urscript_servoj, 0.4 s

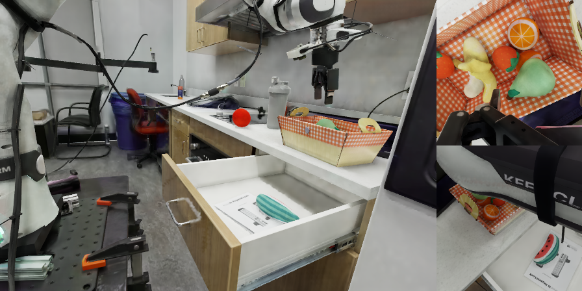R joints 8 40 -5 -67 3 119 30, 797 61 357, 20 1 -98, 44 89 9, 88. Camera 213 -466 396, 38 88 -28, 93 -38 6
servoj([0.1357, 0.7048, -0.0858, -1.1611, 0.0456, 2.0745, 0.5287])
rq_move(2)

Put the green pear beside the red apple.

servoj([0.1294, 0.8222, -0.0826, -1.1149, 0.0524, 2.1502, 0.5272])
rq_move(1)
